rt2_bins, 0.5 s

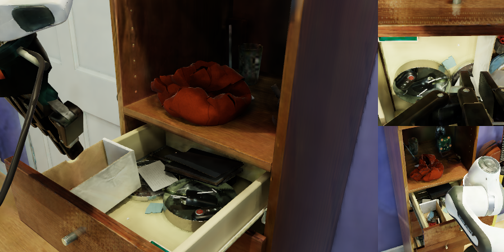R 368 -29 69, 39 7 -92, -11 99 3, 14. Camera 183 -435 306, 63 64 -45, 71 -70 0

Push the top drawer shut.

0 116 127 66 127 133 128 255
